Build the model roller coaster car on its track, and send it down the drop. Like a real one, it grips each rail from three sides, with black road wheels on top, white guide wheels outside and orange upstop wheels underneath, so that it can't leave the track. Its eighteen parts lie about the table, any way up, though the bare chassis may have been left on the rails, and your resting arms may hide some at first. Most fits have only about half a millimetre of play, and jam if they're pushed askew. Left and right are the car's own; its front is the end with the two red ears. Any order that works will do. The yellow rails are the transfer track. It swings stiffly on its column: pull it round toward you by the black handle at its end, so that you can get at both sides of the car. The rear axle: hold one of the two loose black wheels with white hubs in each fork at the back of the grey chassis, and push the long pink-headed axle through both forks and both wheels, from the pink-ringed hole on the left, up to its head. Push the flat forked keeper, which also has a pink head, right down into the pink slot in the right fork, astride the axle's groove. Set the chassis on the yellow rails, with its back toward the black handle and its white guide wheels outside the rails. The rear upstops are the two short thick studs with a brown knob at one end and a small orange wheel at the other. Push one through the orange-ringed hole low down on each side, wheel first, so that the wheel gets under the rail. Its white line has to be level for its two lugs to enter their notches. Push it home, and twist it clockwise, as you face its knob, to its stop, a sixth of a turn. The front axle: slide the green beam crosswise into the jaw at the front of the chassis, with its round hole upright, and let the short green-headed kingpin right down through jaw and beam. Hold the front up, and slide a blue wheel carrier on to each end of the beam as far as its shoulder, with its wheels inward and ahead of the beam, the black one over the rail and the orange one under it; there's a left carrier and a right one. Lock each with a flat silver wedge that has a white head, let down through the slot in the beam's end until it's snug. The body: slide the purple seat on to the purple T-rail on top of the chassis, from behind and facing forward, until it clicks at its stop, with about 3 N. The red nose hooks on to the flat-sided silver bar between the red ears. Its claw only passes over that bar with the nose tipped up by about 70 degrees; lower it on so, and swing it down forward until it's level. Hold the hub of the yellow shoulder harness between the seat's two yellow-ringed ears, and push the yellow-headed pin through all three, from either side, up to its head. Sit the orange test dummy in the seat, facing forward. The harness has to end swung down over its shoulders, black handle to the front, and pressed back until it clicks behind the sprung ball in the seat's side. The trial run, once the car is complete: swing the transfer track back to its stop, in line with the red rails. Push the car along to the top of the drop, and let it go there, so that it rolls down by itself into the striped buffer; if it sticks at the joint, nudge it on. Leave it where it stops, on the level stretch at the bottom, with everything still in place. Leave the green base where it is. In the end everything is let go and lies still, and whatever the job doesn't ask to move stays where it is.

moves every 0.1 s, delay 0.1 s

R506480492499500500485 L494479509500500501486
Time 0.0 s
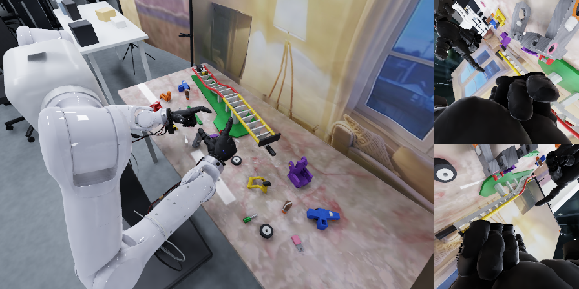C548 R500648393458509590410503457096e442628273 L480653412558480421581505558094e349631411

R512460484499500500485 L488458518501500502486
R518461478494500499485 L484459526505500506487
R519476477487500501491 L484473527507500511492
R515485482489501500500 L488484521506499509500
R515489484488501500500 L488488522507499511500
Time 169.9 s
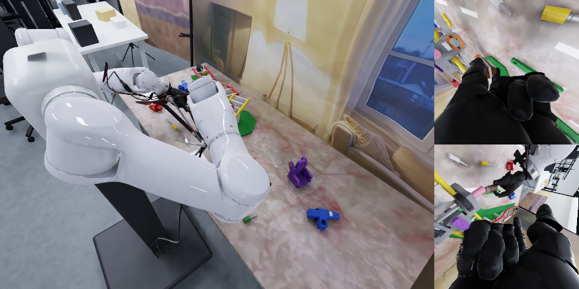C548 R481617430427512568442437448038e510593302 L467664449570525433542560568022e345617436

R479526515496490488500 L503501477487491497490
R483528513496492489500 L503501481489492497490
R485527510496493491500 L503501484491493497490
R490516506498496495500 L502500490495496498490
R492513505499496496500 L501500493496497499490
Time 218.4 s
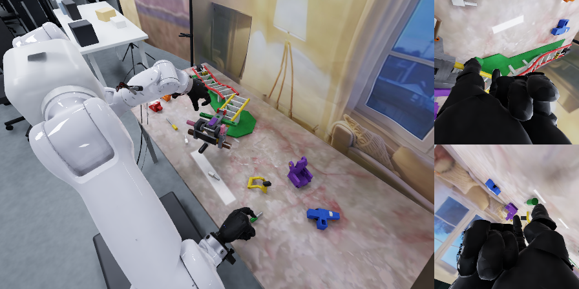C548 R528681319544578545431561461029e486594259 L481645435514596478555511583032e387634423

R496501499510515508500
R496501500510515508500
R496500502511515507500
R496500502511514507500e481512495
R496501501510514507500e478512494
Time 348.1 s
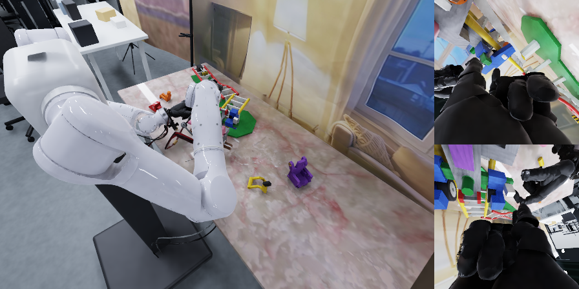C548 R483631432437567539438486423000e495617308 L479652435583471452550498587028e352628426

L491508508
L493508507
L495507506
L497506506
L497506505
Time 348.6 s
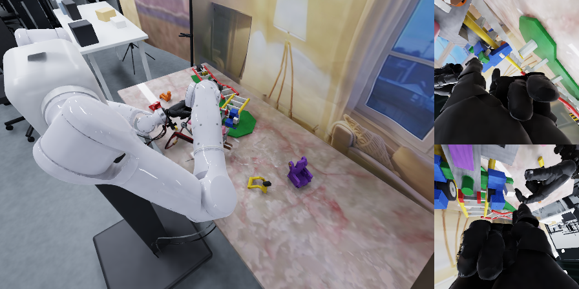C548 R483630432437567539438486423000e495617308 L477653436583471452550498587028e351627426

L497506505
L497506505
L498504503
L499502502
L499501501
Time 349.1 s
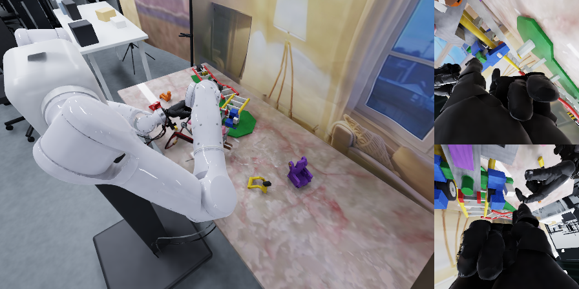C548 R483630432437567539438486423000e495617308 L476654437583472452549499587028e351627426

L500501501
hold
hold
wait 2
R505495495501505500514 L500493513501500501509
R511489491502510499511 L499487527502500503509
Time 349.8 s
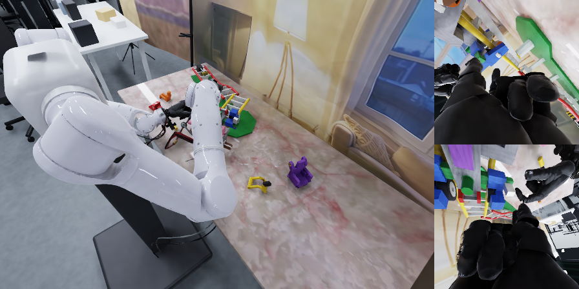C548 R483629432438567541436487425002e495617307 L476655438584473452549500587032e350625427

R512488489501511499507 L499481535503499503500
R506493492500507499500 L499486522
R510491489501510499508 L497496520503500505500
R517487484502516499508 L494506525504499511500
R519487484502516499511 L498517517505498510500
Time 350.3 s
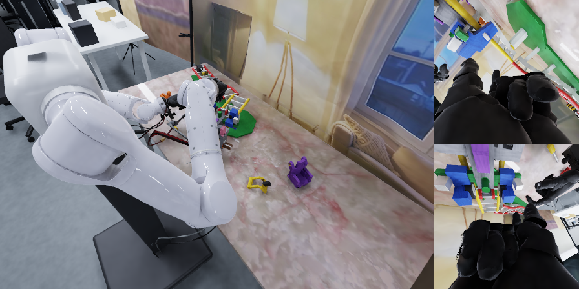C548 R490624427449567554422490438013e495616304 L475651451586482453548500588036e348622433

R518491486501513499508 L503527499504499507500
R518494487501511499500 L505534490502500507500
R520496487501511499500e493506494 L512522482502500506500
R523498487501512499500e490509495 L520510475502500505500
R523499488501512500500 L525504469501500504500
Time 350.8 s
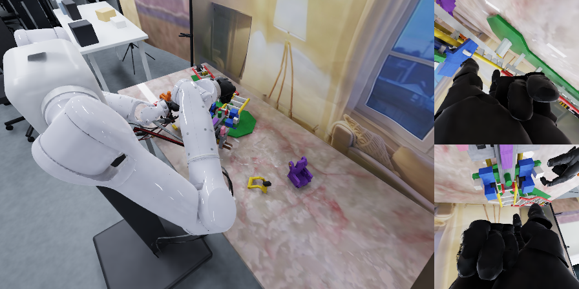C548 R500619420465566566409494458021e494617300 L478663450589498454546501589036e351623432

R514500492500507500500 L517501478
R519499490500508499500 L507498489
R528498486501513499500e487511498 L501499497
R526498487501512499500e484515500 L501499498
R523501487502511501500 L501500498
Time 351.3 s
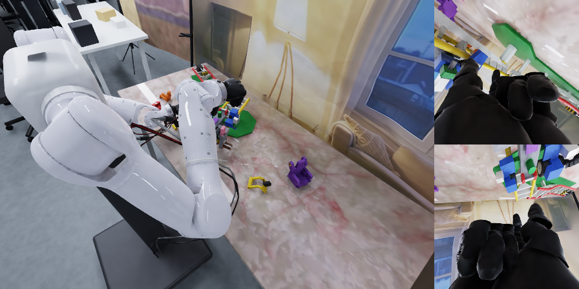C548 R512617415480565573403497477021e491619299 L483663444589500455545501589036e355626430

R529500485501514500500 L501500498
R527501486500512499500
R526500488501511499500e486512505
R531500485501514499500e481517509
R524504487501512501500
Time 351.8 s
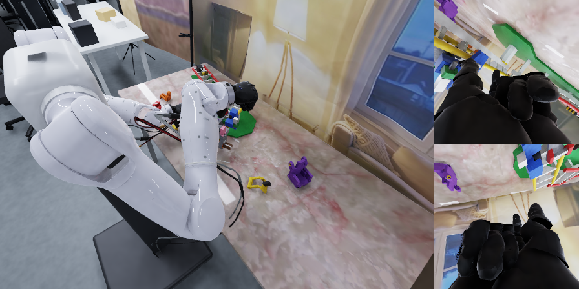C548 R526615408499563577400500499021e487623299 L483663443589500454546501589036e355626430

R525507488501512500500
R529509486501514499500e480515511
R526511487501512501500e478515512
R524516488501511501500
R528518486501512500500
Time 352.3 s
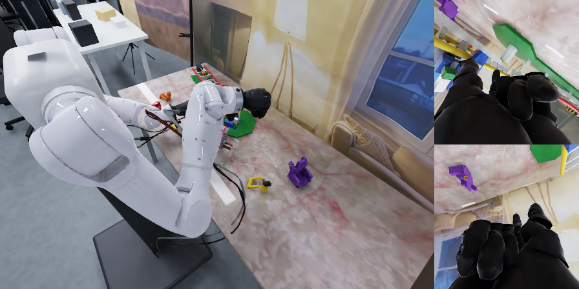C548 R540618402517561578402501521021e479629305 L483663443589500454546501589036e355626430

R527520486500512500500e478512514
R528519486501513500500e475512519
R527522486501513501500
R527522485501513500500
R528521486501512500500e480506524
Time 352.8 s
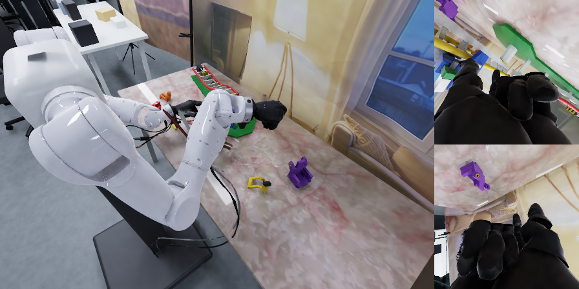C548 R555625395536558573410502543021e470633312 L483663443589500454546501589036e355626430

R528523487501512501500e480505528
R527522486501513501500
R527521486501513500500
R528520486501513500500e489496532
R526520487501512500500e488495536
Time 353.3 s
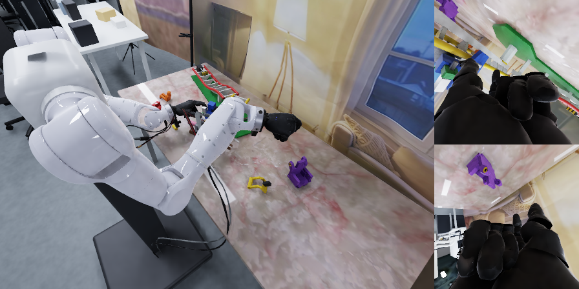C548 R569634388553555564422503562021e464634324 L483663443589500454546501589036e355626430

R523523487502514501500
R523526485502516500500
R515520490501511500500e495488531
R511520491501510501500e494486532
R510520490503512501500
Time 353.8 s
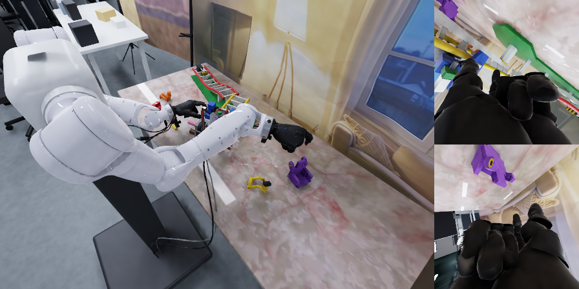C548 R580643381568552551439503579021e461630340 L483663443589500454546501589036e355626430

R509521491502511501500
R506513495501506501500
R505511497501505501500
R505509495501506500500e504488515
R504511497501505500500e504488514
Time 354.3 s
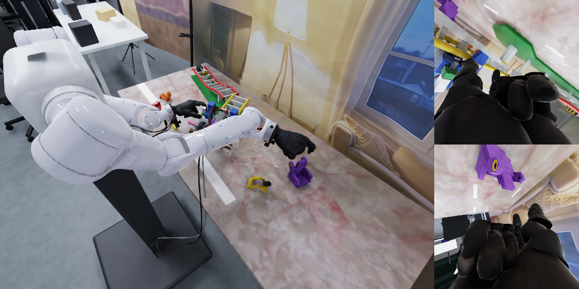C548 R584650376576551540453501588021e463623350 L483663443589500454546501589036e355626430

R503510497501504500500
R503509497501504501500
R503507498501504500500
R503506499501503500500
R503508499501503501500
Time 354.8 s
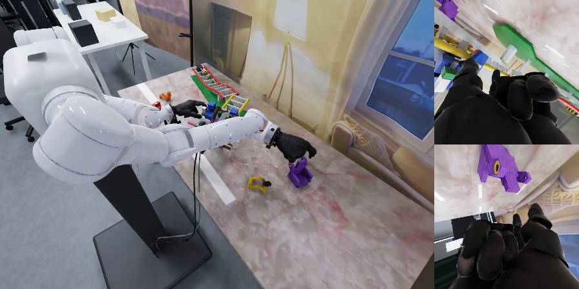C548 R586653374579550535459501591021e466620354 L483663443589500454546501589036e355626430

R502505499
R501502500
hold
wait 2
R501512500
R501521500
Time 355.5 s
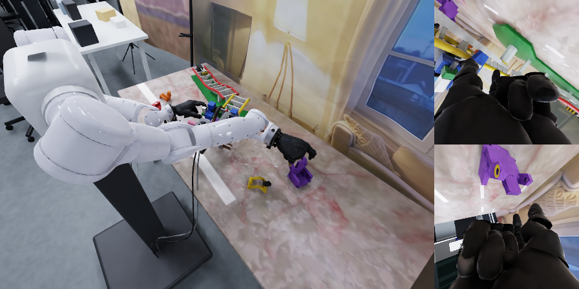C548 R586656374580549534461500592021e468618355 L483663443589500454546501589036e355626430

R499523500
R500513501
R500510501
R501510500
R500512500
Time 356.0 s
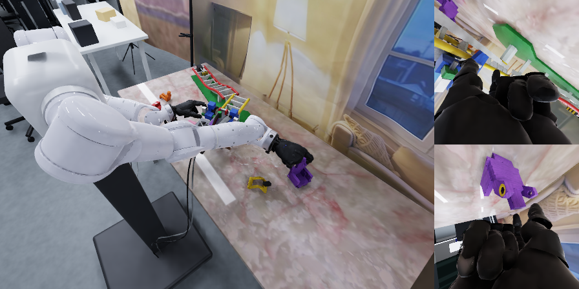C548 R586663375580550534461500592021e471616354 L483663443589500454546501589036e355626430

R500509500
R500507500
R500506500
R500507500
R500508500
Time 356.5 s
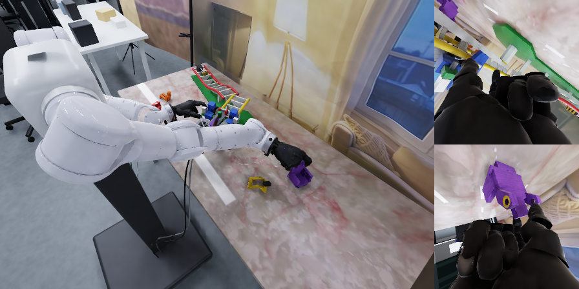C548 R586667375580550534461500592021e474615354 L483663443589500454546501589036e355626430

R500506499
R500503500500501500477
R500500500500501500477
R501501500500500500495
R500500500500500500495
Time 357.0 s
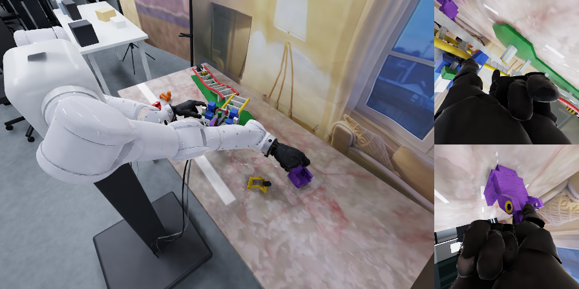C548 R586668374580550533462500593008e476614353 L483663443589500454546501589036e355626430

R500501500500500500495
hold
hold
hold
hold
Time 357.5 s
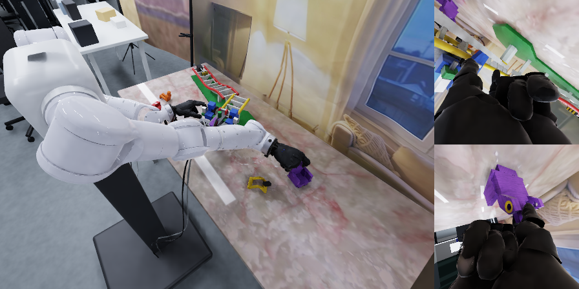C548 R586668375580550533462500593008e477614353 L483663443589500454546501589036e355627430

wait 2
L513500493
L526500486
L522498488
L514499493500500500496
L512501495
L509500496500500500476
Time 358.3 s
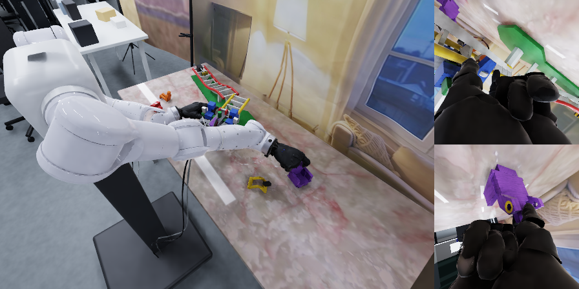C548 R586668375580550533462500593008e477614353 L492663439589500454546501589035e361630427

L503499499500500500477
L500501500500500500492
L500501500500500500492
L500501500500500500492
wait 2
L503500506
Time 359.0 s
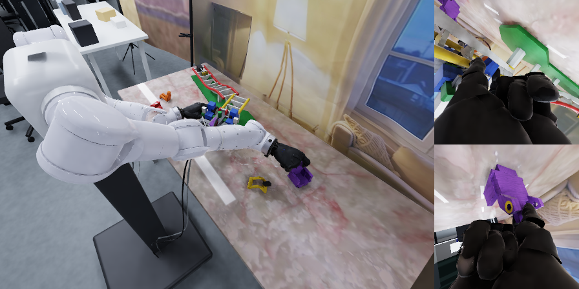C548 R586668375580550533462500593008e477614353 L493663438589500454546501589022e363631427

L507500513
L509500517
L510500518
L509500518
L509500518
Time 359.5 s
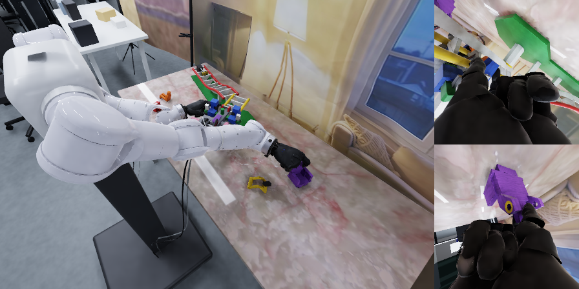C548 R586668375580550533462500593008e477614353 L497663444589500454546501589022e367630429

L509500518
L510500518
L509500517
L507500514
L505500511
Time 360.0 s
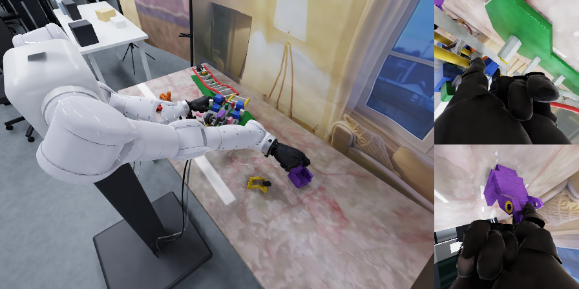C548 R586668375580550533462500593008e477614353 L501663453589500454546501589022e372630431

L503500507
L503500506
L503500507
L504500508
L504500508
